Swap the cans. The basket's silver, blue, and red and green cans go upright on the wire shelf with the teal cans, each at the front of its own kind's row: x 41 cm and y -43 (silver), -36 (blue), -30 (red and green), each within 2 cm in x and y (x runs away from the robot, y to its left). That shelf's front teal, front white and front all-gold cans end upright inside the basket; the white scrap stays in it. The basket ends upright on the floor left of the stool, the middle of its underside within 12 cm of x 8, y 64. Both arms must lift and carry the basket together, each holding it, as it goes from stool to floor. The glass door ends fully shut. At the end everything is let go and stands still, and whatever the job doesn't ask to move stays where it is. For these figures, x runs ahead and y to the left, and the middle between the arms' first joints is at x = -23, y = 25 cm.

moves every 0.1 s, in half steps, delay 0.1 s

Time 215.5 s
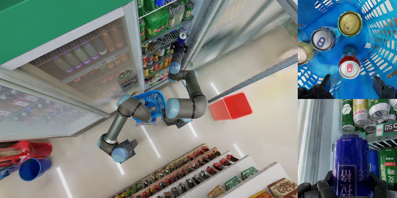C578 R565772434525534591404500526066 L481922335500599517403496525077

R496500532 L500532506
R496500532 L500532506
R496500532 L500532506500498500500
R496502532 L500532506
R496500532 L500532506
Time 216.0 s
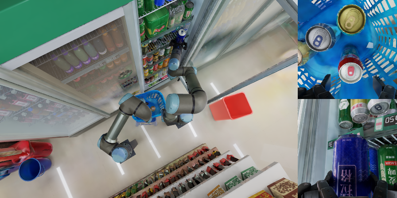C578 R564772441525534591404500526066 L482929336500599517403496525077

R496500532 L500532506
R496500532 L500532506
R496502532 L498532506500498500500
R496500532 L499532504
R496500532 L499532504
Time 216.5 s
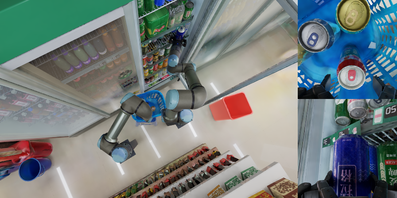C578 R563772448525534591404500526066 L482936337500599517403496524077

R496500532 L501532504
R496502532 L498534506
R498500533 L499534504
R498500533 L497532503
R500500534 L499532502
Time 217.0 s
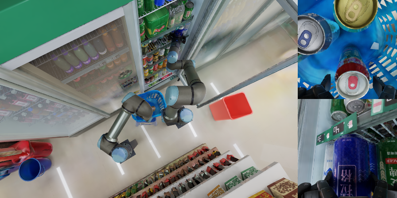C578 R562772455525534591404500526066 L482943338500599517403496523077

R500502534 L499532504
R502502532 L499534504
R500502532 L497526503
R500500532 L497518501
R501510523 L498510499
